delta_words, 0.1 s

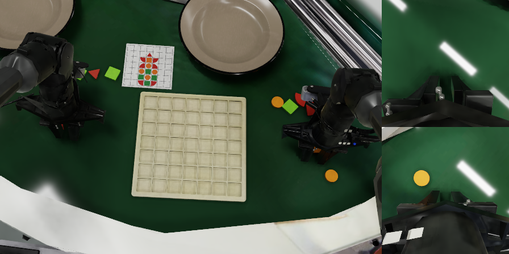R 292 851 275, -3 97 -26, -99 0 12, 18. L -203 849 316, -3 97 -24, -99 0 12, 17. Camera 865, 5 93 36, 100 -5 0

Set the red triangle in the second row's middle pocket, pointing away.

R right 0 close 1 L right 2 down 3 away 5 tipnear 1 open 1
